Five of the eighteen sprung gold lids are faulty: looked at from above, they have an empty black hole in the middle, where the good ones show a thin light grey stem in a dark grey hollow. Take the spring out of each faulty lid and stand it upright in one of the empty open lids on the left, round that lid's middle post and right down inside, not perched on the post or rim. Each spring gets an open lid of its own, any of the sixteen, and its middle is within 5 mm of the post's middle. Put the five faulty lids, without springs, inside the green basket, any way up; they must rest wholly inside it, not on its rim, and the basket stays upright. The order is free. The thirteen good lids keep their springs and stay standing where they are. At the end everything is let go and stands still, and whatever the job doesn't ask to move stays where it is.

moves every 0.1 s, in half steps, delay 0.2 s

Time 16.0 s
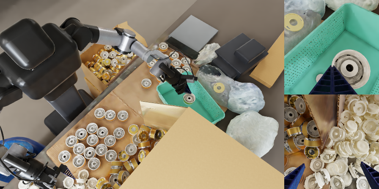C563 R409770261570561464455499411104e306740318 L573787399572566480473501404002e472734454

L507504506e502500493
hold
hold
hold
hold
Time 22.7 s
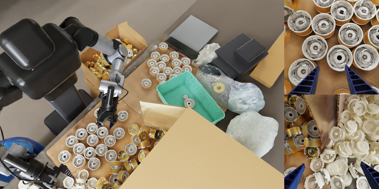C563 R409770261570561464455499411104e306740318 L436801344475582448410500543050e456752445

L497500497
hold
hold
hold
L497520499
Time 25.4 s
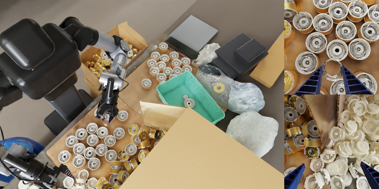C563 R409770261570561464455499411104e306740318 L445789356477582448408500540037e461746454

L568440570499488498490
L568440568499490498490
L570440569499490498490
L572438568499488498490
L571440571499488498490
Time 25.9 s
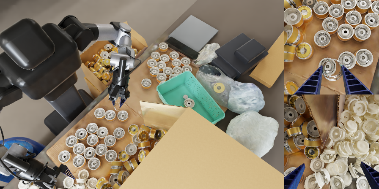C563 R409770261570561464455499411104e306740318 L462773374482582445405500531037e464733471

L571440571502488499490
L573440570502488499490
L573438570499488498490
L571440571500486500490
L570440569500488500490
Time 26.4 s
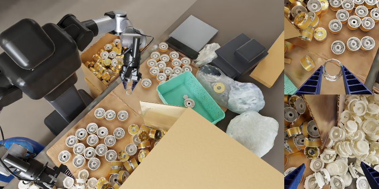C563 R409770261570561464455499411104e306740318 L479757392487582444403500522037e462722483

L570438569499488498490
L571438571500488500490e498448522
L542464541500492500490e498458518
L516490513
hold
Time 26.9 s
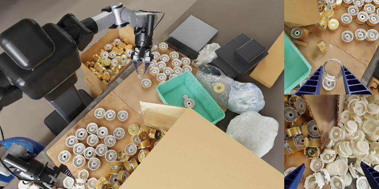C563 R409770261570561464455499411104e306740318 L495743408493582443401501513037e461714487

hold
hold
L516506502498494501490e498506501
L558530509492478501490e487524501
L605570527486458501490e473548502
L629614561486442503490e460566503
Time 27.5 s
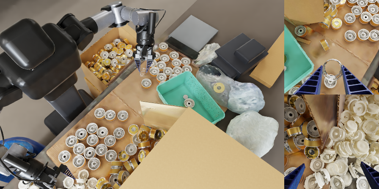C563 R409770261570561464455499411104e306740318 L501745408497580441400502506037e459716488

L627654598495436504490e452572499
L601682625504438505490e448570495
L559688634509446507490e450562492
L523664618512458508490e457548494
L502606577509476507490e472528494
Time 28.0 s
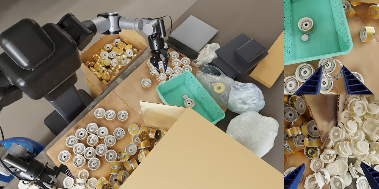C563 R409770261570561464455499411104e306740318 L530784434528579446411501455037e449730487

L497542531505492502490e490510497
L500508506
hold
hold
hold
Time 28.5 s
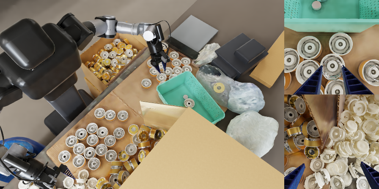C563 R409770261570561464455499411104e306740318 L530797443532582452416501446037e444736486

L500530500
L502560499
L497558499
L499536498
L502526499
L499524498
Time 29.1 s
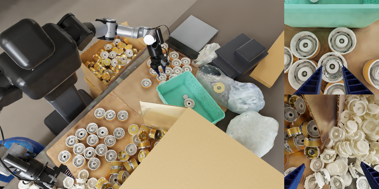C563 R409770261570561464455499411104e306740318 L530807443532582453416501446037e445739484

L499520498
L499512498e506492504
L500508500e505490507
L500504504501500502514
L498502501498500501514
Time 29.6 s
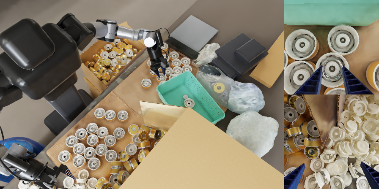C563 R409770261570561464455499411104e306740318 L530811443532582452416501446037e445740483

L501498497500500500512
hold
hold
hold
hold
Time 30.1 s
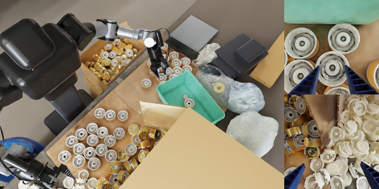C563 R409770261570561464455499411104e306740318 L530812443532582453416501445050e445739484

L500478500
L500456500
L503446501499500498464
L500450500499500498464
L485434495500502500476
L471414488500506500494
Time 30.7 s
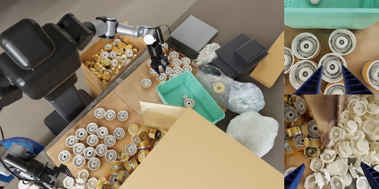C563 R409770261570561464455499411104e306740318 L530802443532582453416501445019e444735487

L447418476499510498500
L427434467499512498500
L416444462500512500500
L418442461500512500500
L453464478500508500500
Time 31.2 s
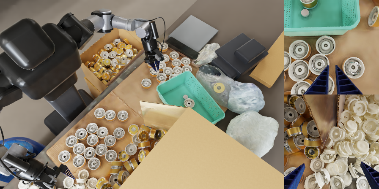C563 R409770261570561464455499411104e306740318 L516784437528582450413500451014e438730494

L485488495
hold
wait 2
L498504494e499504498
L489514478499502503500e503512492
L479528457498504507500e511522485
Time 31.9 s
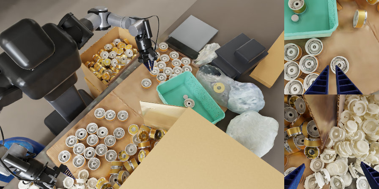C563 R409770261570561464455499411104e306740318 L510780434526582449411500454014e435730495

L467540433498506512500e518530476
L456546412499510513500e523538465
L445548393499512513500e528544457
L435544375499516513500e531546449
L425540364498520512500e534548439
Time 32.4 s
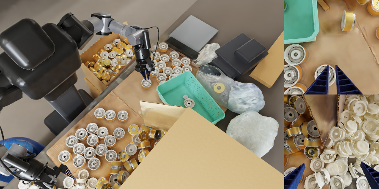C563 R409770261570561464455499411104e306740318 L501790416515584448409491459014e439737488

L418528358499520509500e536546432
L408518356500522506500e537542425
L403506353498526501500e537536421
L400496361499526496500e537530419
L398486373498526494500e535524415
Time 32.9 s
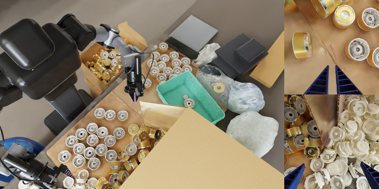C563 R409770261570561464455499411104e306740318 L479797381500585447404485475014e447747471

L398478383497526493500e531518417
L404474398496524489500e528510420
L410472413495522487500e526504425
L416474430495520487500e523500433
L429474444496516489500e518498441
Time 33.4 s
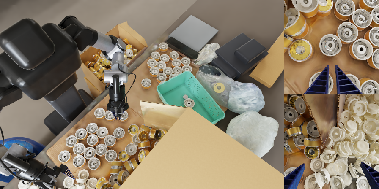C563 R409770261570561464455499411104e306740318 L455792353497584446400492495014e455752451

L443478458496514491500e513496452
L458484471496510491500e510496466
L476490484498506494500e505498481
L489496494e502500493
hold
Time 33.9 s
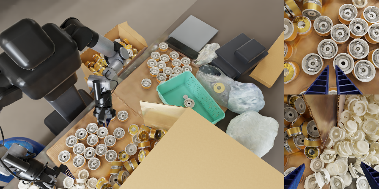C563 R409770261570561464455499411104e306740318 L442788343497582443400500505014e458752441

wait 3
L500530500
L500560500
L500550506
L500548504
L502560499
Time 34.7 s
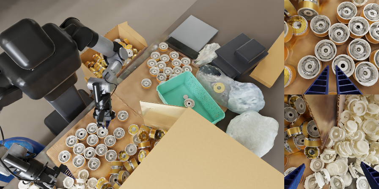C563 R409770261570561464455499411104e306740318 L442795343497582443400500505014e456753442

L498548507
L500546504
L502560499
L500550506
L500532504
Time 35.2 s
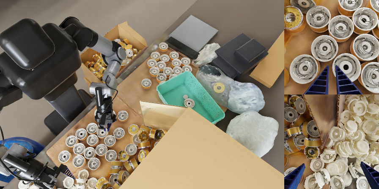C563 R409770261570561464455499411104e306740318 L442808342497582442400501506014e453755445

L499532498
L499532503
L499522503
L500510500500500500486
L499504503500500500486
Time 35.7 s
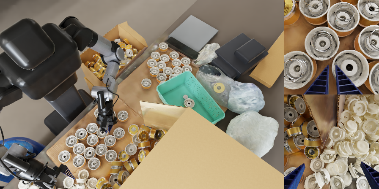C563 R409770261570561464455499411104e306740318 L442815343497582443400501505014e451756446

hold
hold
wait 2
L502486499
L502470499
L501426497
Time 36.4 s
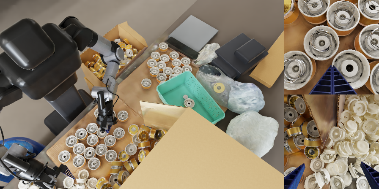C563 R409770261570561464455499411104e306740318 L442815343497582443400501506002e451755446

L501396497
L530404512496498500498
L559430535497494499498
L575446548499492498498
L570444546498494501498
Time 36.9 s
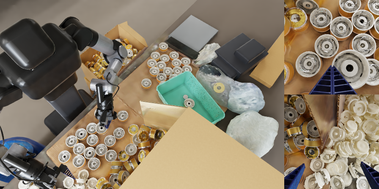C563 R409770261570561464455499411104e306740318 L448796347498582443400500503002e458750448

L572444547499492498498
L572444547499492498498
L569444548500492500498
L572444547499492498498
L572444547499494498498
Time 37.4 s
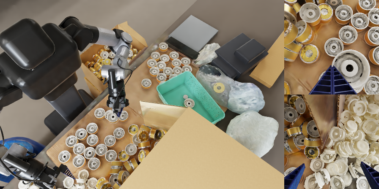C563 R409770261570561464455499411104e306740318 L465782360501582443400500497002e465739461

L573444549499492498498
L575446548499490498498
L573446549500492500498
L546468529
L518490508
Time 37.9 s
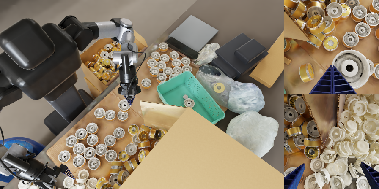C563 R409770261570561464455499411104e306740318 L482768373505582443400500492002e468728471

hold
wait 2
L506498500498498501498e498502501
L528498495497496499498e501504497
L560496494496490495498e503506490
L590494492493484494498e505508485
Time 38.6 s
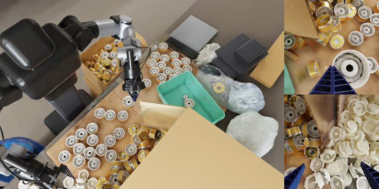C563 R409770261570561464455499411104e306740318 L487767373507582443401501490002e469726472

L612492494493480494498e507508480
L629494500493476494498e511508474
L639498509493474494498e512510470
L644506521494472496498e511510468
L641512530495472498498e512510465
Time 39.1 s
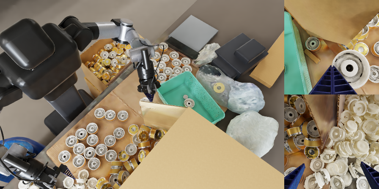C563 R409770261570561464455499411104e306740318 L516766373521578441404505472002e470728467

L631522538498472501498e513508463
L619532545499472503498e513506463
L603540548500476504498e511506463
L585548550502478506498e509504464
L566550547503480507498e508504467
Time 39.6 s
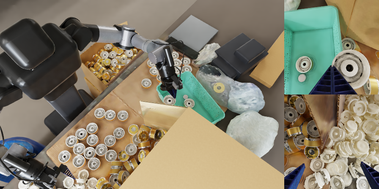C563 R409770261570561464455499411104e306740318 L548773383534578447413505451002e473730458

L549552543503484507498e507502469
L536548535503486507498e506502472
L523544530503488507498e504500477
L514532518500492506498e504500483
L507518512e503500490
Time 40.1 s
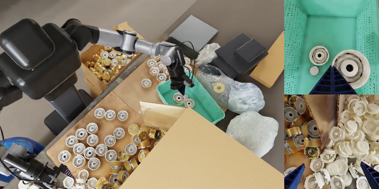C563 R409770261570561464455499411104e306740318 L559786394536581454420502440002e475731451

L504504505e500500496
hold
hold
hold
hold
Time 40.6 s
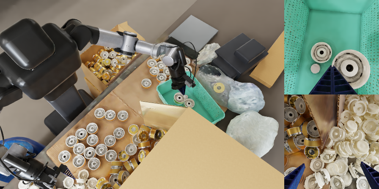C563 R409770261570561464455499411104e306740318 L560789395535582455421500439002e475731448

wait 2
L500530500
L500560500
L496548501
L498544501
L504556499
L494548502
L496546501
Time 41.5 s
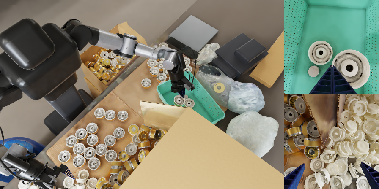C563 R409770261570561464455499411104e306740318 L561802395536582455421501439002e475733445

L502558499
L496546500
L496520501
L504508499
L500510500500500500516
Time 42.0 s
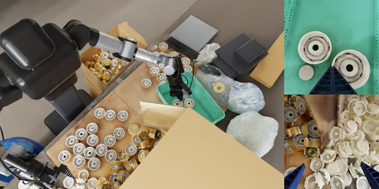C563 R409770261570561464455499411104e306740318 L561812395536582455421501439002e475733440

L499502498500498500516
L500498500500500500512
hold
hold
hold
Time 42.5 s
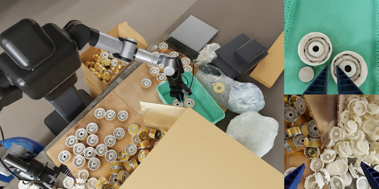C563 R409770261570561464455499411104e306740318 L560813395536582455421501439017e475733439

hold
L500478500
L500458500
L503434501501500497533
L500422500502500499533
L467428502501518497521
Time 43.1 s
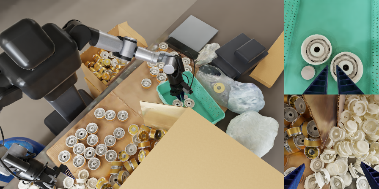C563 R409770261570561464455499411104e306740318 L560805395535582455422500438029e474734444

L431440506499534498505
L415452512500538500500
L418446509499538498500
L417446507501538497500
L418448509502538499500
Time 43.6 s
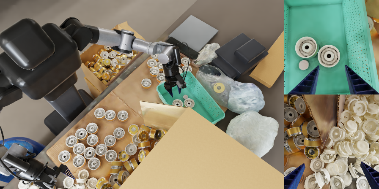C563 R409770261570561464455499411104e306740318 L544789396522582447408500461050e470734458

L417448507500538500500
L418448509499538498500
L416448510501538497500
L418448509501538497500
L418446509500538500500
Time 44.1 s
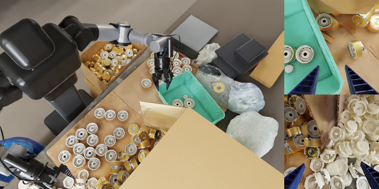C563 R409770261570561464455499411104e306740318 L522775398503582443400500495050e467731469

L418448509500538500500e497464536
L453470506499522498500e498472527
L487496505
hold
hold
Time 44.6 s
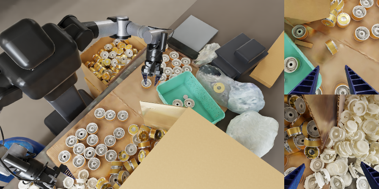C563 R409770261570561464455499411104e306740318 L507766399490582444402501519050e466726475

hold
L496506495e501502497
L484522482501502504500e501512491
L467544466503506507500e502522478
L450562444504510509500e501534465
L428574427504516511500e501542454
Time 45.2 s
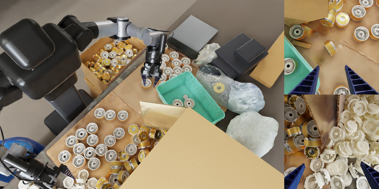C563 R409770261570561464455499411104e306740318 L504770396487582444402498521050e465730473

L406578410504522511500e499546444
L386578397504526509500e498550434
L366574390502530510500e495550427
L348566388501536508500e491546418
L334554391499540503500e487542413
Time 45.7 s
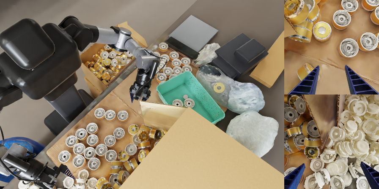C563 R409770261570561464455499411104e306740318 L479790372469582451408489539050e465740458

L324540398497542499500e484536412
L318530411497544497500e482528410
L322520426494544496500e480522411
L330512445493544494500e476516419
L345506460493540492500e478510427
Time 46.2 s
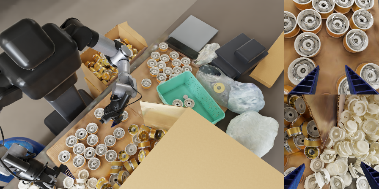C563 R409770261570561464455499411104e306740318 L434801348454581464429490569050e460749437

L365500474491536493500e478506438
L391500485491530493500e481504452
L420500493493522494500e485500463
L454500497497512497500e491500478
L484500498e496500491
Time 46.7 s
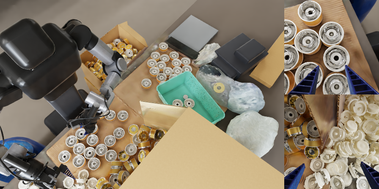C563 R409770261570561464455499411104e306740318 L402801341450582472451500587050e455752423

hold
hold
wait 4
L496520501
L494542502
L493550505
